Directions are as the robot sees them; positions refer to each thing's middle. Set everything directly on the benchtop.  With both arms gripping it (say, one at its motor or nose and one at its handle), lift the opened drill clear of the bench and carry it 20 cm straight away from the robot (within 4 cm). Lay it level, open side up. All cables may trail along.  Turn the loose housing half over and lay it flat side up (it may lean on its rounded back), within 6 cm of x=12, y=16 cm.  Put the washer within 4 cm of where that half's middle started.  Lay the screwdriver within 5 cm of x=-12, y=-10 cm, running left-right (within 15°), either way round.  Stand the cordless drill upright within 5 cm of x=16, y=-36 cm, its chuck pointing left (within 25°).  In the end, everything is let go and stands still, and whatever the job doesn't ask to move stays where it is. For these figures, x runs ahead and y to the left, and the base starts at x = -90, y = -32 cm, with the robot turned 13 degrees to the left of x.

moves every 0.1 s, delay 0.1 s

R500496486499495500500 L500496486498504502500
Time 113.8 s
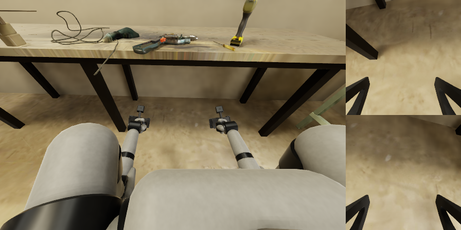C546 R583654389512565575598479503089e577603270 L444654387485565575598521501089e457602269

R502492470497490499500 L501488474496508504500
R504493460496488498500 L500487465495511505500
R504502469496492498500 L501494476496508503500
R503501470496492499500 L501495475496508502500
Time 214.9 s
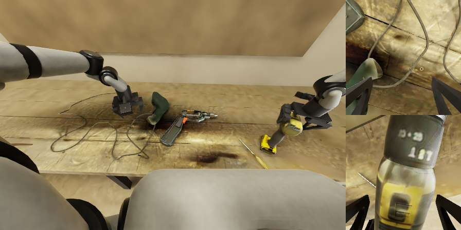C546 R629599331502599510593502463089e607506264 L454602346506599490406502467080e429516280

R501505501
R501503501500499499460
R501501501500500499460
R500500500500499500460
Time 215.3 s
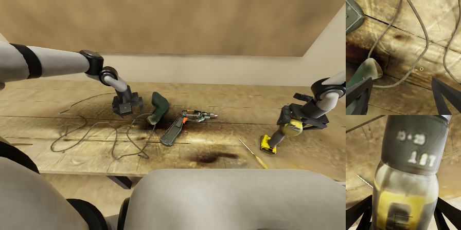C546 R629600331502599511593502463066e607506265 L454602346506599490406502467080e429516280

R500499500499499500460
R500499500499499499460
R501500499499499499460
R501500500499499499460
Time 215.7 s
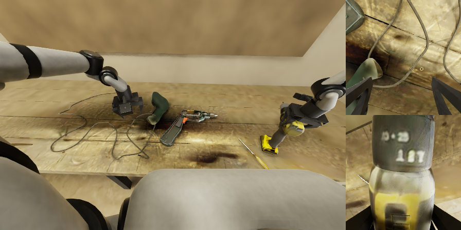C546 R628600331502599511593503463047e607506265 L454602346506599490406502467080e429516280

hold
hold
hold
hold
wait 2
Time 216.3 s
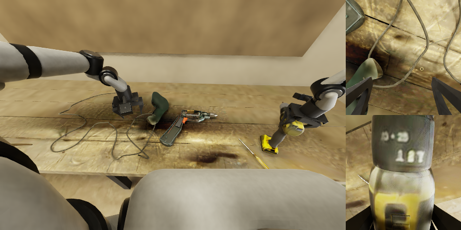C546 R628600332502599511593502463047e606506265 L454602346506599490406502467080e429516280

R501482499
R501465499
R502453500
R504442512506501499490
R502450521508495499490
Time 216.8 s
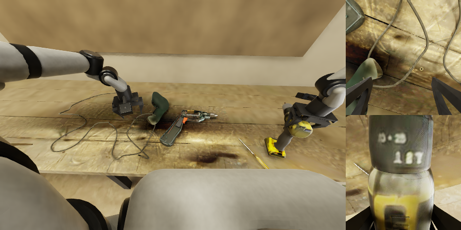C546 R629594327502600503594499465047e606504264 L454602346506599490406502467080e429516280

R497462523507487501490
R495478522504481501490
R496484520503481500490
R496487522504481500490
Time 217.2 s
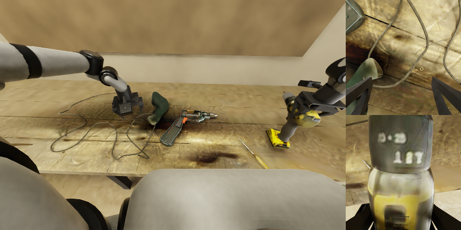C546 R628586332500600506599501483047e605502263 L454602346506599490406502467080e429516280

R494486522504480501490
R492486524504479501490
R491485526505478501490
R491484526505478501490
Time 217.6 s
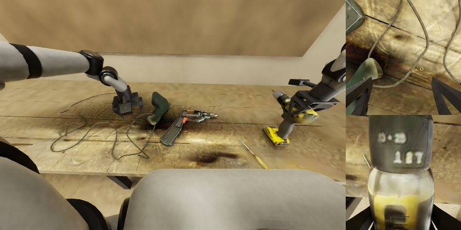C546 R628587337498600505599502511047e604502266 L454602346506599490406502467080e429516280

R492484523505479500490
R494484522505480499490
R494482523505479500490
R495481523504479500490
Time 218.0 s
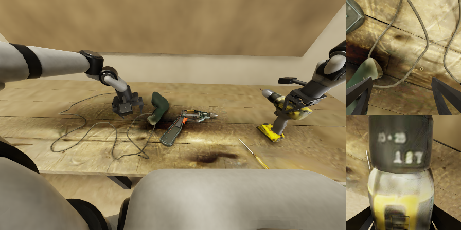C546 R626588342495600505592503539047e602502268 L454602346506599490406502467081e429516280

R495480524505480500490
R498480524505480500490
R498481523505480500490
R499483521504480500490
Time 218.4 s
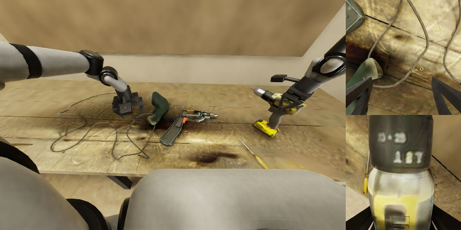C546 R624587348491600504576504564047e601502270 L454602346506599490406502467081e429516280

R498484520504480500490
R497484521504480500490
R497482522504481500490
R496481523504481500490e502503505
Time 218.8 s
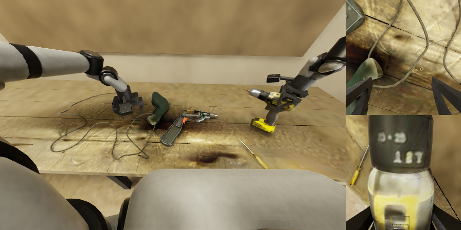C546 R623588352490600501555505583047e601504273 L454602346506599490406502467081e429516280

R495480524505480501490e503504506
R496482523505480501490
R500483519504481500490
R500483520504481500490
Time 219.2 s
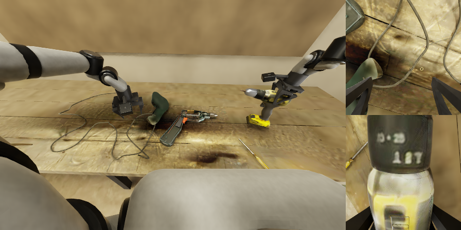C546 R621588359489599499528504596047e601508278 L454602346506599490406502467081e429516280

R496480522504481501490
R495486521504485501490
R495493517504488501490
R497503511504494501490
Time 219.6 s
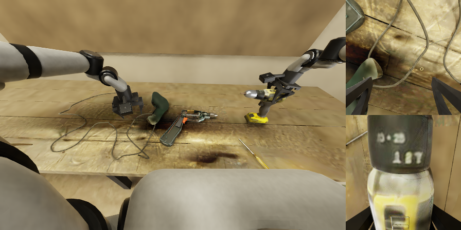C546 R621589363489599496504504600047e600512284 L454602346506599490406502467081e429516280

R500505508504499501490
R502500508505501500490
R501495509504500500490
R501492510505500500490
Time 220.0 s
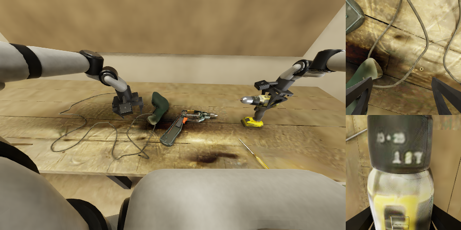C546 R620598363489599495500505600047e600516286 L454602346506599490406502467081e429516280

R500489511505500501490
R500488511505501501490
R500490509504501501490
R499492508504501500490
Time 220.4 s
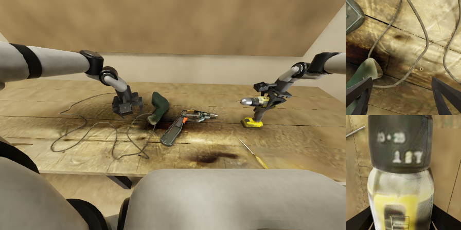C546 R621600364489599496500504600047e600517287 L454602346506599490406502467081e429516280

R500493507504501500490
R499494506503500500490
R499496506
R499497506503501501490
R499498506503501501490
R499497506503501501490
R499496506503501501490
R500496506503501500490
R500496506503501500490
R500496506503501501490
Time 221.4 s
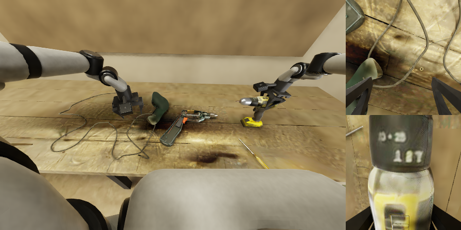C546 R620600365489599497500503600047e600517287 L454602346506599490406502467081e429516280

R500496505
R501496504
R501496504
R500496504
R500496504502500500540
R500496504502500500540
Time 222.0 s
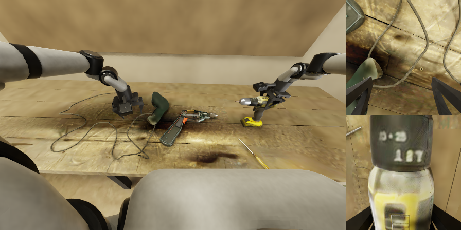C546 R620600365489599498500502600048e600517287 L454602346506599490406502467081e429516280

R500495503502501501540
R499496502501500501520
R500496502501500501505
R500496502
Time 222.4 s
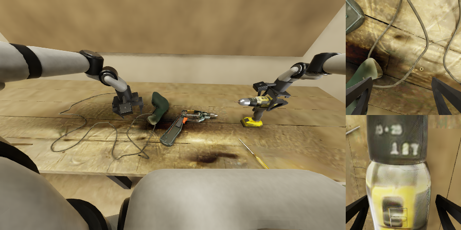C546 R621600366489599499500501600089e600517287 L454602346506599490406502467081e429516280

R499497501
R498497501
R498473501
R499449500
R498439495502498500500
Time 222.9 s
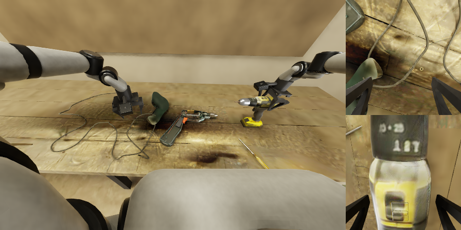C546 R621596365489599497500503600089e600516286 L454602346506599490406502467081e429516280

R495445488503495500500
R492472474501491501500
R492492465500489501500
R493500461500488500500
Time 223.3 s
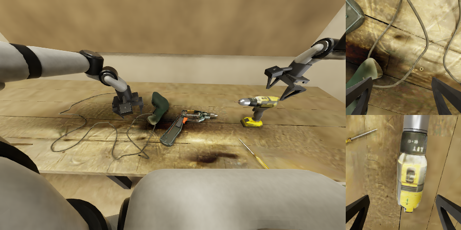C546 R619580359490599499491500600089e602507277 L454602346506599490406502467081e429516280

R495497474501492500500
R495493477503492500500e509493472
R493498470502489500500
R491500463501486501500
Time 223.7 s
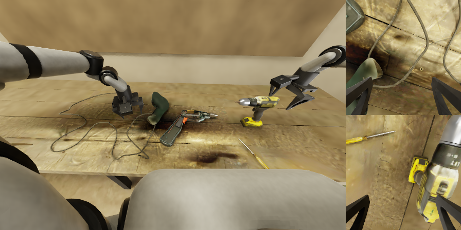C546 R617582347490599498477500597089e605504266 L454602346506599490406502467081e429516280

R494501465502484500460
R494505466502482500460
R494510474502481500470
R495512482502481500490
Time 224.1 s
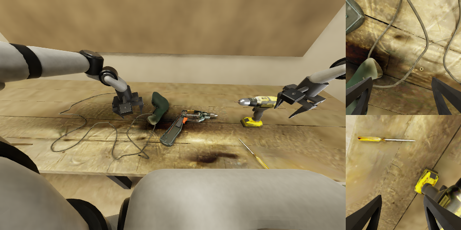C546 R615584334491600498455498589050e608503256 L454602346506599490406502467081e429516280

R495514486501481500500
R494516486500480500500
R495518485500480499500
R494518485500480500500
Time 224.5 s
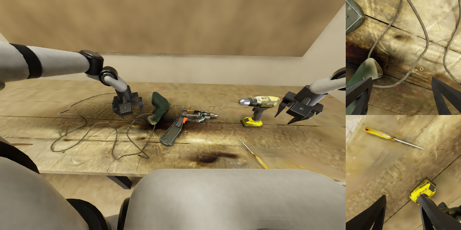C546 R614590329493600498432497573044e608504256 L454602346506599490406502467081e429516280

R493517485500480500500
R494517486501480500500
R493516486501480500500
R495516486500481500500
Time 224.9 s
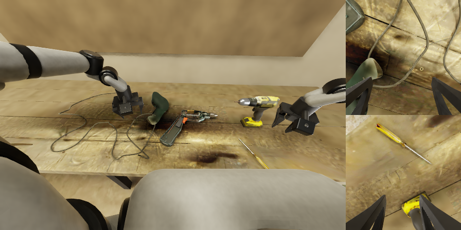C546 R613598323496600497414498551044e609505257 L454602346506599490406502467081e429516280

R495514488501481501500
R494515487501480501500e507506496
R494515485501480500500
R494516484500481500500
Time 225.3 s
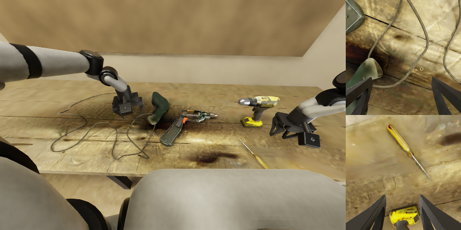C546 R612604319497600498403498525044e611507257 L454602346506599490406502467081e429516280

R495517485500481500500
R495517486501481500500
R495517486501481500500
R495516486501481500500
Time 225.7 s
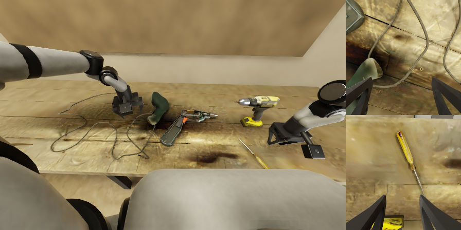C546 R611611314499600498400499497044e612509256 L454602346506599490406502467081e429516280

R496509492501489501500
R495508492500490501500
R497508493501489500500
R495510490501488500500
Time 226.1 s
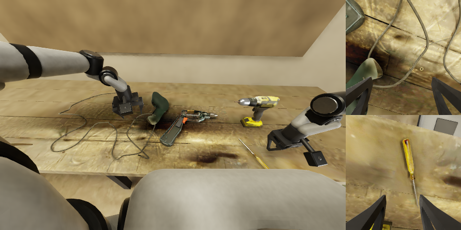C546 R611616311500600499402499478044e612510255 L454602346506599490406502467081e429516280

R495505494501493501500
R496503496501495501500
R497504496501494500500
R496506493500493500500
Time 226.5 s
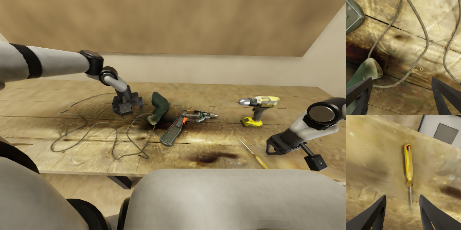C546 R610619309500600500405500468044e613510255 L454602346506599490406502467081e429516280

R496505494500493501500
R495504496501493501500
R496504496501494501500
R495502497500497501500
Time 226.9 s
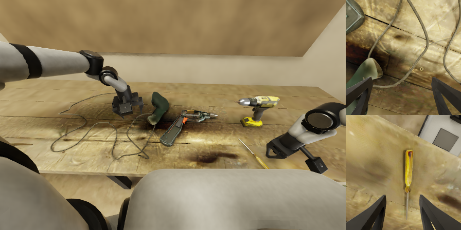C546 R610621307500600500409500459044e613511254 L454602346506599490406502467081e429516280

R497500498
R497499499
R497499499
R497499499
R497499499
R498499499
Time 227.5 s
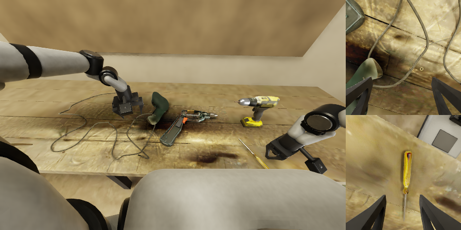C546 R610622307500600500409500458044e613511254 L454602346506599490406502467081e429516280

hold
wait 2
R497511500500501500500
R495522501500502500500
R494526500499503500500
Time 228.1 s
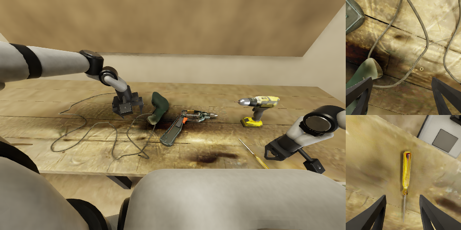C546 R608624307500600501409500458044e613512255 L454602346506599490406502467081e429516280

R498519502
R501514503
R502511504
R502509504
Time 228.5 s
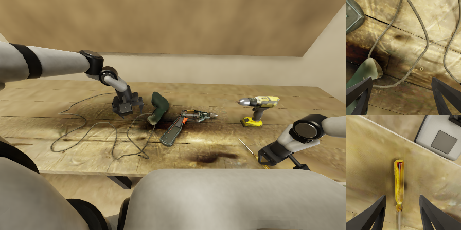C546 R607633305500600499409499459044e613515261 L454602346506599490406502467081e429516280

R501508504
R502504505
R502504505
R502504505
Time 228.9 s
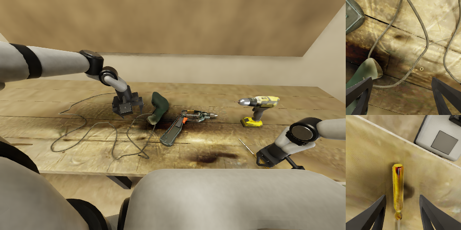C546 R607636305500600498409499459044e613517263 L454602346506599490406502467081e429516280

R502503504
R502503504
R503503505
R502502505501501500460
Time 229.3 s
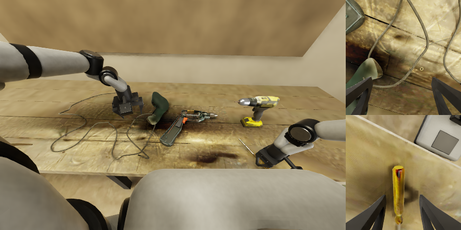C546 R607638305500600498409499459044e613518264 L454602346506599490406502467081e429516280

R501499505501501500460
R502498505501501500470
R502498504501501500488
R502498505501501500489
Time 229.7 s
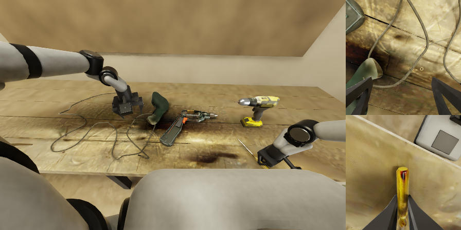C546 R607638305499600498409499460013e613518264 L454602346506599490406502467081e429516280

R502498505501501499489
R502498505
R502498504
R502498505
